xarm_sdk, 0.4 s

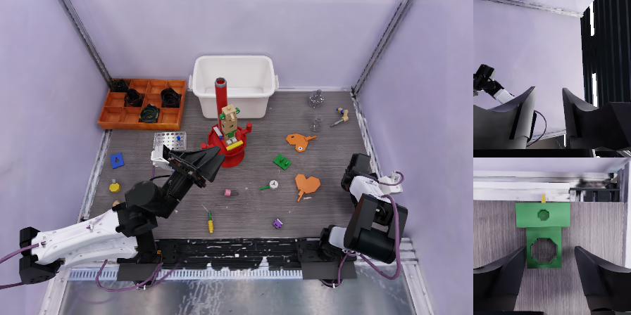R 172 -475 32, -2 -73 -68, -100 -1 4, 71. L 162 52 401, 79 -57 21, -3 30 95, 38. Camera -171 7 968, 49 -1 -87, -1 -100 0
right.set_servo_cartesian([172.0, -475.2, 32.1, 176.6, -47.1, -87.1])
right.set_gripper_position(698)
left.set_servo_cartesian([162.2, 51.7, 400.7, 77.6, 12.7, 51.3])
left.set_gripper_position(378)

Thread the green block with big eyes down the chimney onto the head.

right.set_servo_cartesian([180.8, -476.8, 29.5, 180.0, -46.3, -88.7])
right.set_gripper_position(691)
left.set_servo_cartesian([162.1, 51.5, 400.7, 77.6, 12.7, 51.3])
